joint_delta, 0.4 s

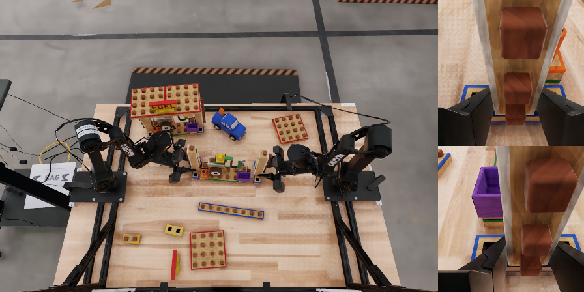R joints -15 95 6 58 -9 -5, 56 -150 41, 7 86 -50, 100 -9 -1, 31. L joints 27 105 16 55 27 16, 83 124 33, -7 -87 -50, -100 8 0, 31. Camera -296 6 1050, 42 1 -91, 0 -100 -1

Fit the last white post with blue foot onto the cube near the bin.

R495526501523493500486 L500500500500500500486
